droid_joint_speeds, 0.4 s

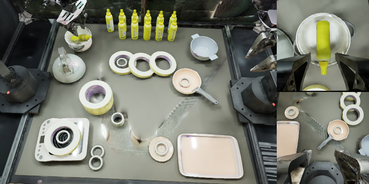R joints 2 -62 40 -2 82 1, -3 -323 267, -2 51 -86, 100 4 0, 42. L joints 50 0 27 6 64 -109, 265 273 93, 4 6 -100, 93 -36 2, 44. Camera -368 2 730, 48 0 -88, 4 -100 2

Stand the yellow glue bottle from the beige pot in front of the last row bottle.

[0.00, 0.00, 0.00, 0.00, 0.00, 0.00, 0.21, 0.01, 0.18, 0.18, 0.00, -0.30, -0.01, 0.18]
